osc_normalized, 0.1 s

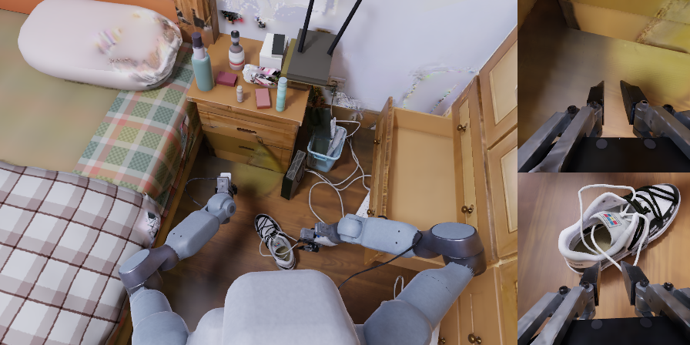R 373 -154 132, 6 52 -85, 99 -14 -1, 25. L 659 133 150, 67 -3 -74, -4 -100 0, 20. Camera 27 38 1448, 47 -3 -88, -5 -100 1

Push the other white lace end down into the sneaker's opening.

[0.016, -0.006, -0.007, 0.005, 0.002, 0.109, 0.51, 0.000, 0.000, 0.000, 0.000, 0.000, 0.000, 0.61]
